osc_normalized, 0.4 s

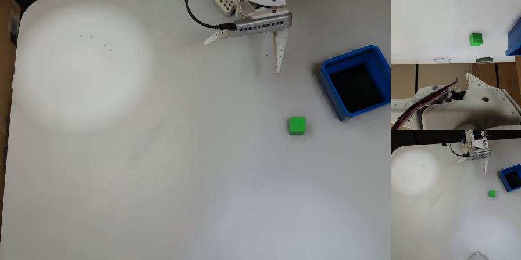R 201 9 107, 89 7 -45, -6 100 4, 111. Camera 508 -116 718, -33 0 -95, 9 100 -3

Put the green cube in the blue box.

[0.143, 0.089, -0.041, 0.091, 0.405, -0.010, -0.20]
